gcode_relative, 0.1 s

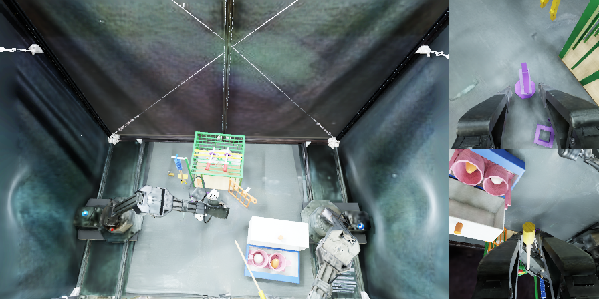R -293 -137 288, 37 19 -91, -45 89 0, 13. L 92 131 27, 41 63 -66, 84 -54 1, 32. Camera -216 10 1234, 44 -1 -90, 1 -100 2

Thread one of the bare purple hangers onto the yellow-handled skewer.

T1 G91 G1 X0.0 Y0.0 Z0.0 A0.0 B0.0 C0.0 S0.0
